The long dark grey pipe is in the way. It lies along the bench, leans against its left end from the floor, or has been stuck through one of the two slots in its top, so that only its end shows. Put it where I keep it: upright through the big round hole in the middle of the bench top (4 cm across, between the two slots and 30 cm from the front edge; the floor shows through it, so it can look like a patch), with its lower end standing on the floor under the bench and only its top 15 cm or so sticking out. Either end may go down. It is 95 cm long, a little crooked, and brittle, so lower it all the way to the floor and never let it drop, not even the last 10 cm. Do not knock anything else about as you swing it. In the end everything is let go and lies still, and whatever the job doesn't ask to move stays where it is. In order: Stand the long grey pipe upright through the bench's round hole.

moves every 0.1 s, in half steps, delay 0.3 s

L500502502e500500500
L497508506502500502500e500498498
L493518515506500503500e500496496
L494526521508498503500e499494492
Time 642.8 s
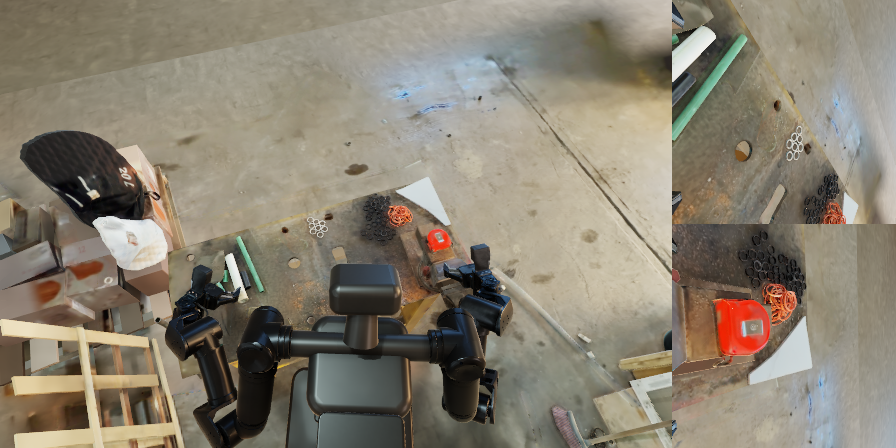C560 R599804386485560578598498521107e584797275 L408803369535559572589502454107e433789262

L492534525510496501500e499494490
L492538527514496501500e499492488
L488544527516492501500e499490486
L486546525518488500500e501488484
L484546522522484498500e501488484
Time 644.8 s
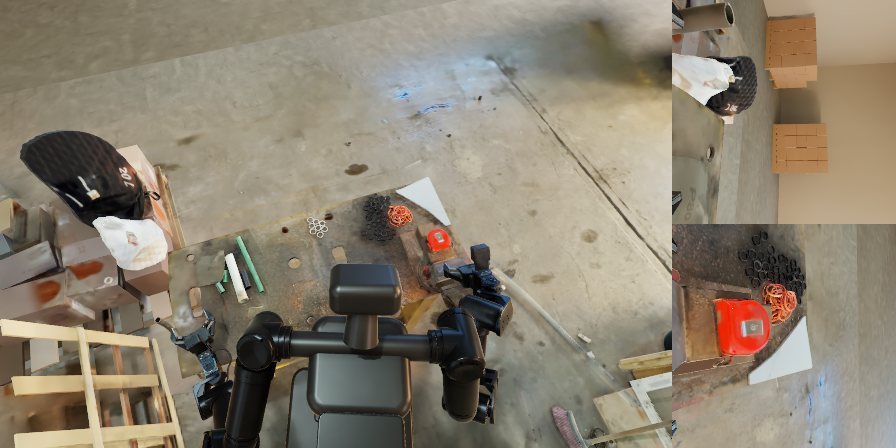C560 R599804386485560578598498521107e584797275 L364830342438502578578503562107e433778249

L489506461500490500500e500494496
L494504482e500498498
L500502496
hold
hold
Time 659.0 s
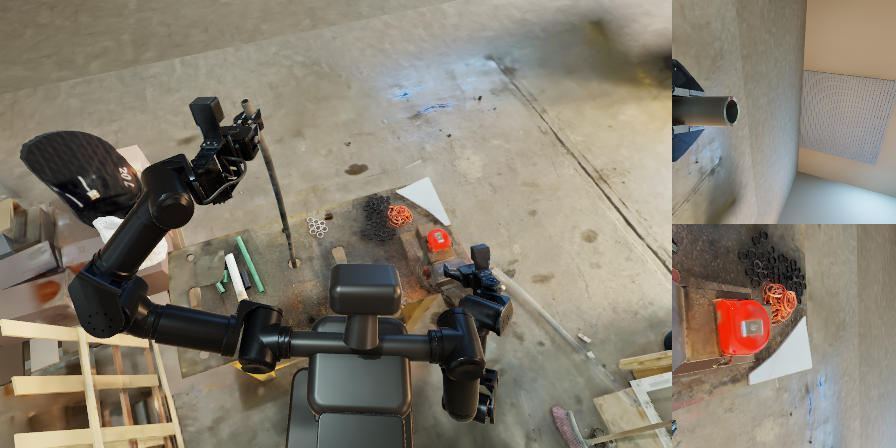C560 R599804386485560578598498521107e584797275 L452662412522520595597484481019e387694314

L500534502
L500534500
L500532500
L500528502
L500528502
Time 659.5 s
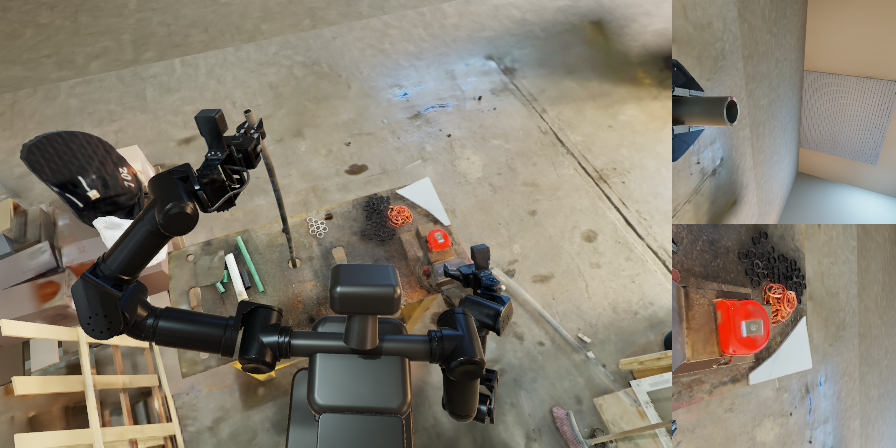C560 R599804386485560578598498521107e584797275 L452671412522520595597484481019e384699314

L502530500
L502534498
L502534498
L502534500
L502532500
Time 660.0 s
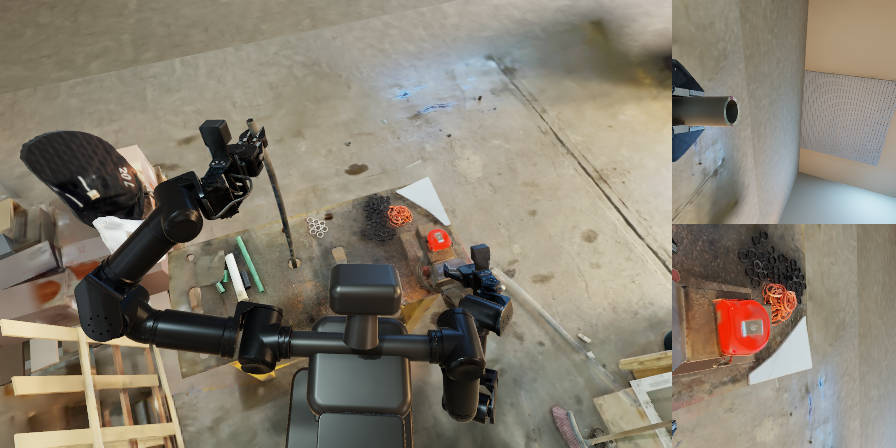C560 R599804386485560578598498521107e584797275 L452677411522520595597484481019e383704314

L502532500
L502528500
L502530500
L500532498
L502534498
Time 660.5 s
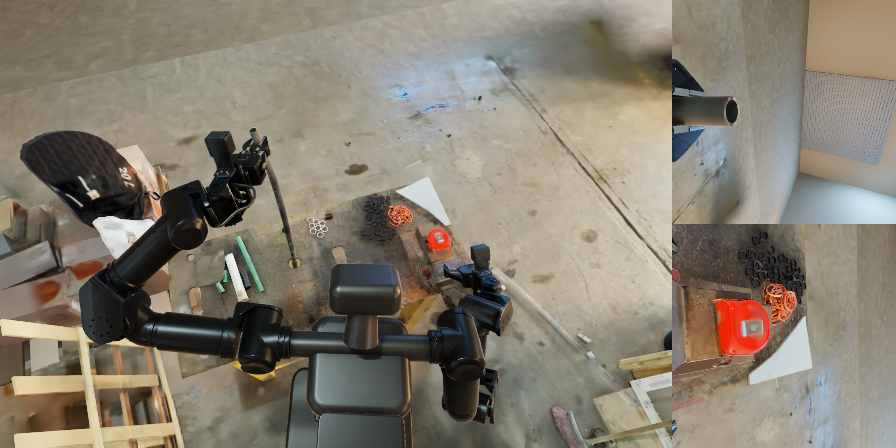C560 R599804386485560578598498521107e584797275 L452684411522520595597484481019e381709313

L502532500
L502532500
L502534498
L502534498
L502530500
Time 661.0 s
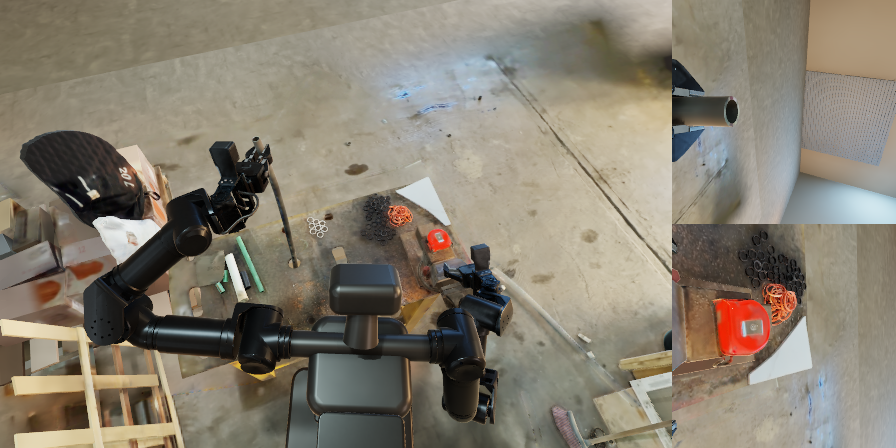C560 R599804386485560578598498521107e584797275 L453691411522520595597484481019e380714313

L502528500
L502530498
L502534498
L502534498
L502534500
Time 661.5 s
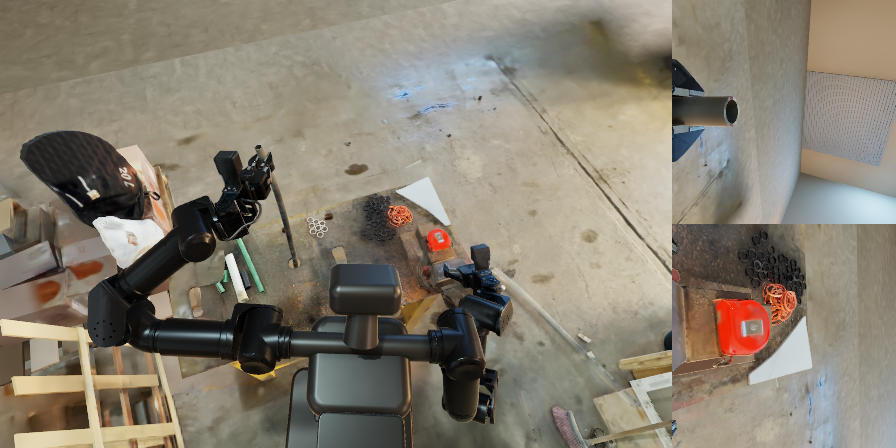C560 R599804386485560578598498521107e584797275 L453698410522520595597484481019e379720312

L502532500
L502534498
L504528498
L504530498
L502530498
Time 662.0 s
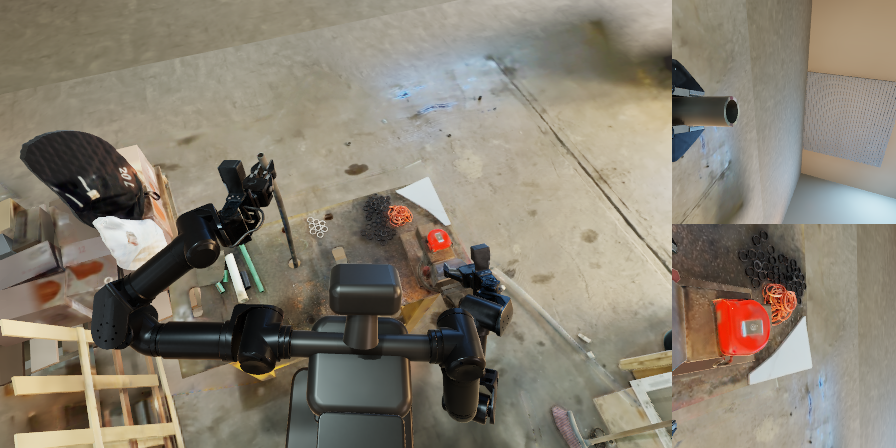C560 R599804386485560578598498521107e584797275 L453706410522520596597485481019e379725311

L502534498
L504534500
L504534498
L504534498
L504534498
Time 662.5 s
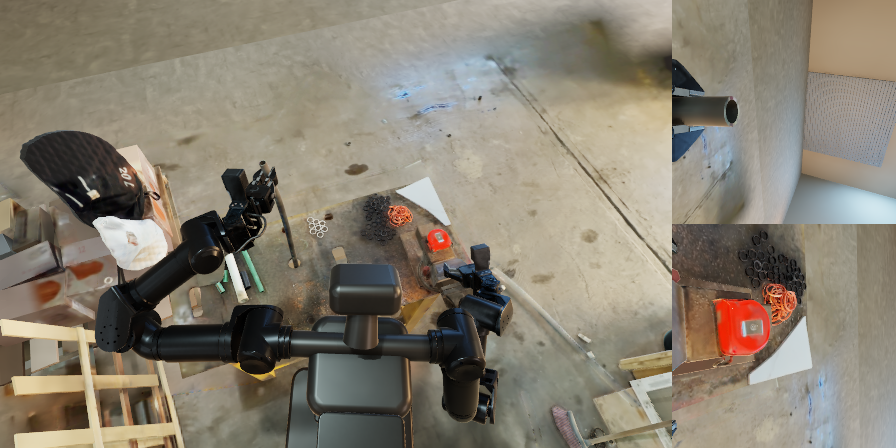C560 R599804386485560578598498521107e584797275 L453713410522520596597485481019e378730310

L504530498
L502530498
L502530498
L504534498
L504534498
